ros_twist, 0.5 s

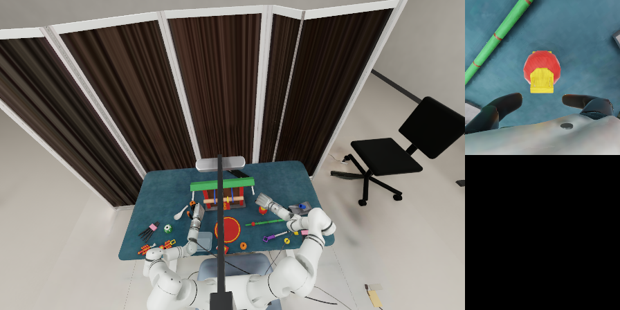R 483 -234 113, 18 -16 -97, 67 75 0, 46, tips 1 97 119, -9 134 138, -14 82 80, -29 82 69, -48 84 66. L 491 262 75, 32 62 -72, 89 -46 1, 37, tips -4 94 115, 14 124 138, 14 82 76, 29 81 63, 47 85 58. Camera -106 -20 1255, 69 -2 -73, -7 -100 -4

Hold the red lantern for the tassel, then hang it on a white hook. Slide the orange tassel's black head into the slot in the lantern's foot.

right_twist: {linear: {x: 0.004, y: -0.003, z: -0.033}, angular: {x: 0.00, y: -0.01, z: 0.01}}
right_gripper: {position: 0.046}
right_thumb: {thumb_x: 0.000, thumb_y: 0.000, thumb_z: 0.000}
right_index: {index_x: 0.000, index_y: 0.000, index_z: 0.000}
right_middle: {middle_x: 0.000, middle_y: 0.000, middle_z: 0.000}
right_ring: {ring_x: 0.000, ring_y: 0.000, ring_z: 0.000}
right_little: {little_x: 0.000, little_y: 0.000, little_z: 0.000}
left_twist: {linear: {x: 0.005, y: 0.036, z: -0.039}, angular: {x: 0.00, y: 0.00, z: 0.00}}
left_gripper: {position: 0.033}
left_thumb: {thumb_x: 0.000, thumb_y: 0.000, thumb_z: 0.000}
left_index: {index_x: 0.000, index_y: 0.000, index_z: 0.000}
left_middle: {middle_x: 0.000, middle_y: 0.000, middle_z: 0.000}
left_ring: {ring_x: 0.000, ring_y: 0.000, ring_z: 0.000}
left_little: {little_x: 0.000, little_y: 0.000, little_z: 0.000}
